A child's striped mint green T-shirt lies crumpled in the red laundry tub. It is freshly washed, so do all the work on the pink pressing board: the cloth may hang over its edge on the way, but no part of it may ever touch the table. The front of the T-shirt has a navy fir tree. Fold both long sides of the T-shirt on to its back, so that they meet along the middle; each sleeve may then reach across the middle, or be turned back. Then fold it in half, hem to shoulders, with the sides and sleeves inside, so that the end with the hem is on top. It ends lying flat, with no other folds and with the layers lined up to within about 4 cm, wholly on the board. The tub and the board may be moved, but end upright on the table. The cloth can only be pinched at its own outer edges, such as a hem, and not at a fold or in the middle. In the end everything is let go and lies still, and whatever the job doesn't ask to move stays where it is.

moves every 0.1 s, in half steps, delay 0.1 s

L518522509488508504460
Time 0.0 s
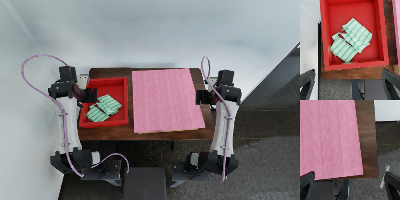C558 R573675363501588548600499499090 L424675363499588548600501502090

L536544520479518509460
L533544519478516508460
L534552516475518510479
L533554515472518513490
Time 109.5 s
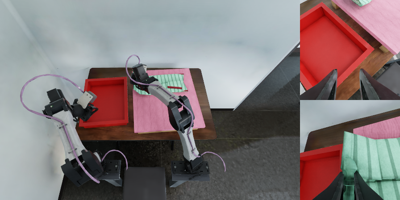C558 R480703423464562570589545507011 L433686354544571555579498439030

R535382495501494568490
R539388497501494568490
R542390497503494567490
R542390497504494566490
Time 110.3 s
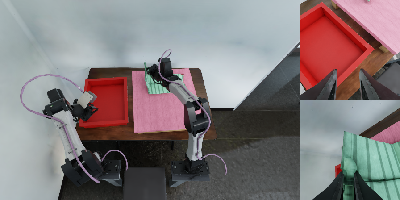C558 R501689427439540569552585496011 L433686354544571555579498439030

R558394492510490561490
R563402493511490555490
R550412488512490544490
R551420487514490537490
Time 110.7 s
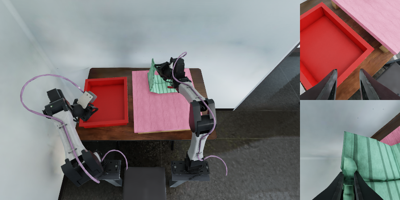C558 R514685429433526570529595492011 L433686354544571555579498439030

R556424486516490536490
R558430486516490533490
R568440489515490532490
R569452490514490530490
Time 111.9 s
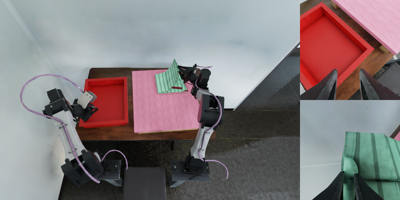C558 R549692433430499571490599493011 L433686354544571555579498439030

R544536491510492510490
R539536491509492508490
R525518490509492505490
R518510491511492504490
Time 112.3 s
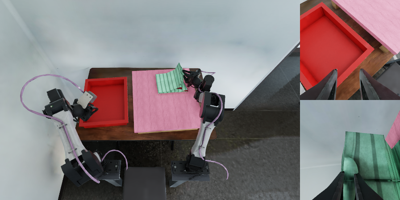C558 R557702433430495571485598491011 L433686354544571555579498439030

R515502490513492503490
R516504495511494501490
R517504496510494500490
R514496499512496498490
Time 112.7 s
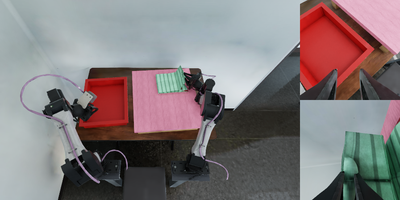C558 R560707433429493570482598492011 L433686354544571555579498439030

R510490497512496498490
R509492498510496500490
R510494497509496498490
R512496498509496498490
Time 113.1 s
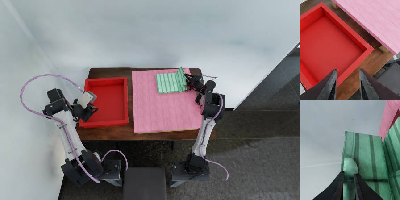C558 R561709433429492570482598493011 L433686354544571555579498439030

R512496498507496499490
R506490498507496499490
R503486497507496499490
R500484497507496497490
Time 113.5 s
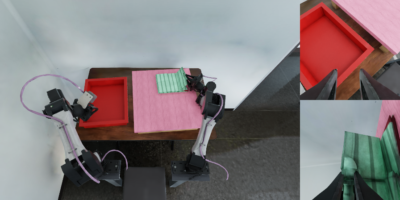C558 R563710433429491570481598493011 L433686354544571555579498439030

R500484497507496497490
R500486497507496497490
R502486499507496497490
R502488499506498498490
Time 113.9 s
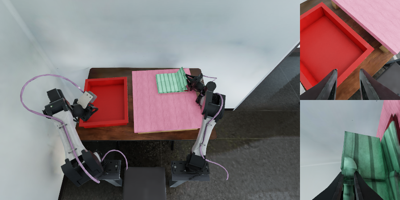C558 R562709433428490569482598495011 L433686354544571555579498439030

R502492499
hold
hold
hold
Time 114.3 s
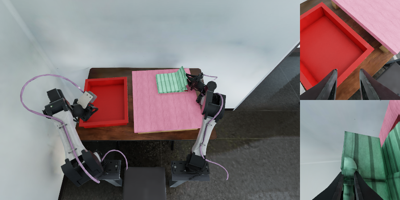C558 R563708433427490568483598496011 L433686354544571555579498439030

hold
R500500500500500500517
R500500500500500500517
R500500500500500500514
hold
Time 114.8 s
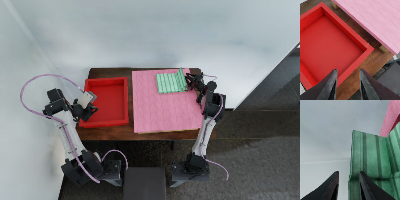C558 R563708433427490568483598496026 L433686354544571555579498439030

hold
hold
R517500502502500483500
R537498504502500468500
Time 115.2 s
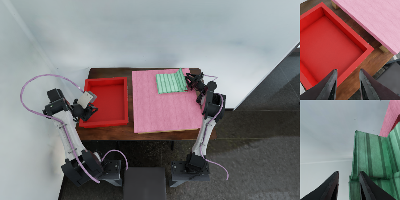C558 R563708433427490568484599496026 L433686354544571555579498439030

R549490504505500455500
R551472503509500447500
R533446494510496448500
R520440484506494454500
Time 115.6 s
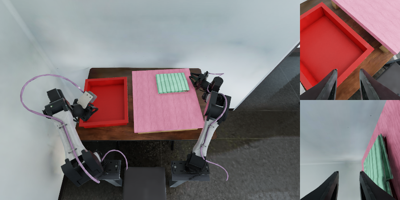C558 R573707435429504570505600499026 L433686354544571555579498439030

R501436463501492460500
R493432449498492466500
R479440435496492463500
R471446429496492457500
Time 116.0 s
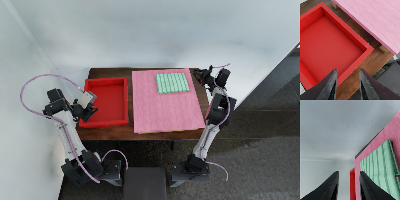C558 R573697430429516568524597501026 L433686354544571555579498439030

R465462421494492451500
R462476418492492445500
R460486415491492443500
R453490412491492441500
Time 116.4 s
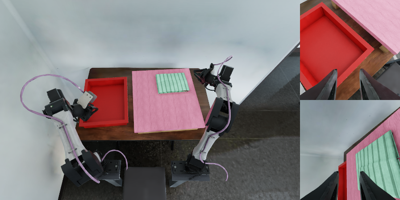C558 R570691421434534567546589501026 L433686354544571555579498439030

R454488411491490441500
R457490409491490438500
R460496406490492439500
R465500405488492440500
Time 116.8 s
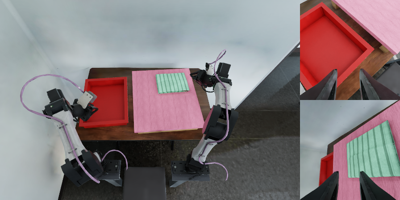C558 R563687410444552564570571503026 L433686354544571555579498439030

R466502404488494440500
R469504404485494440500
R471504403485494440500
R474502403487496439500
